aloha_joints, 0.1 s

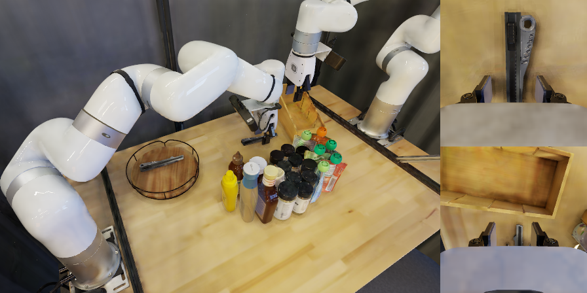R joints 156 18 -185 37 -3 55 161, 178 -232 172, 0 0 -100, -99 14 0, 43. L joints 19 54 -7 112 5 57 -158, 181 -114 16, 0 0 -100, 99 -15 0, 55. Camera -389 396 690, 62 -35 -70, -49 -87 0
[0.331, 0.939, -0.114, 1.951, 0.096, 0.996, -2.763, 0.62, 2.718, 0.318, -3.238, 0.641, -0.052, 0.955, 2.807, 0.49]

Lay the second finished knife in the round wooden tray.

[0.331, 0.942, -0.113, 1.956, 0.095, 0.998, -2.762, 0.15, 2.718, 0.318, -3.238, 0.641, -0.052, 0.955, 2.807, 0.49]
